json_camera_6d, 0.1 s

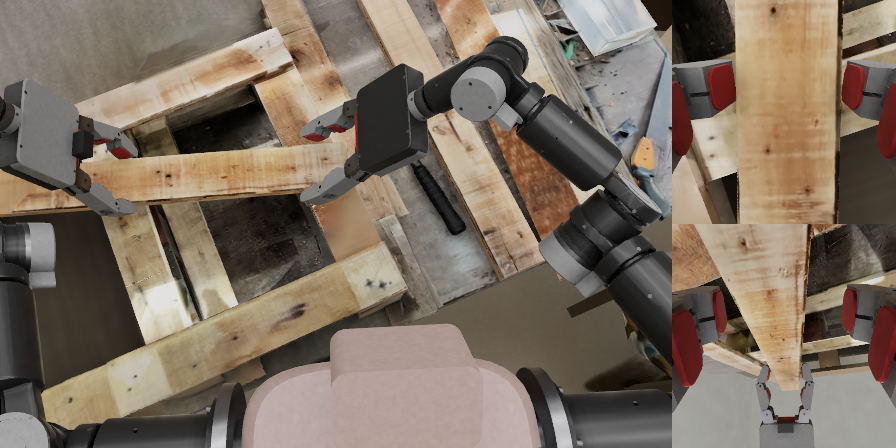R -45 -106 1091, -63 26 73, 0 94 -33, 106. L -388 -82 1137, 36 26 90, 5 95 -30, 83. Camera 1213, -1 -31 -95
{"right": {"position": [-0.045, -0.106, 1.091], "rotation": [0.775, 0.211, 0.596, -0.001, 0.943, -0.333], "gripper": 0.106}, "left": {"position": [-0.388, -0.082, 1.137], "rotation": [0.933, -0.156, -0.324, 0.054, 0.952, -0.302], "gripper": 0.083}}

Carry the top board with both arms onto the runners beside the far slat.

{"right": {"position": [-0.047, -0.102, 1.092], "rotation": [0.772, 0.200, 0.604, 0.017, 0.942, -0.334], "gripper": 0.106}, "left": {"position": [-0.398, -0.088, 1.139], "rotation": [0.929, -0.212, -0.303, 0.118, 0.946, -0.302], "gripper": 0.034}}
